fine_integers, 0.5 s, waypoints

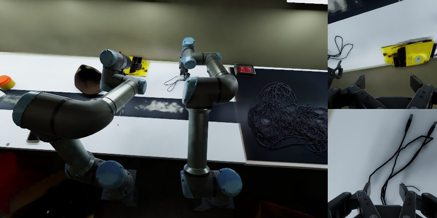R 775 -78 34, 0 1 -100, -92 -38 0, 60. L 647 254 258, 66 -18 -73, 26 97 0, 88. Camera -199 31 1067, 55 1 -84, 6 -100 2
77540,-7796,3427,-26051,17454,36,6015,64685,25399,25771,3156,23716,-1240,8755

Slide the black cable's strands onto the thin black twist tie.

79302,-7092,2827,-23548,20850,127,6030,64692,25331,25698,3159,23693,-1241,8760
